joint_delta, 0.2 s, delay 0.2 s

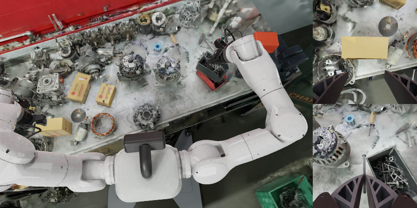R joints 54 -21 -53 -90 94 59 22, 488 -338 253, 41 29 -86, 40 -91 -12, 4. L joints 92 67 -46 -107 -112 42 -41, 236 495 233, 0 0 -100, 3 -100 0, 70. Camera -48 -31 1150, 35 -2 -94, -9 -100 -1

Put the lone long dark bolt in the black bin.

R497451371643415379673496 L500500500500500500500501
